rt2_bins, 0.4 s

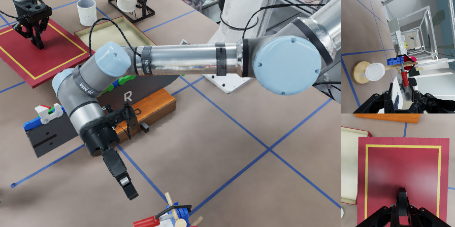R 610 -430 140, 1 0 -100, 100 9 1, 19. L 745 340 258, 11 95 -28, 25 24 94, 44. Camera 936 621 904, -47 -46 -75, -75 66 7

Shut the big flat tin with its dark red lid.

0 121 153 149 128 128 128 255 128 128 128 128 128 128 127
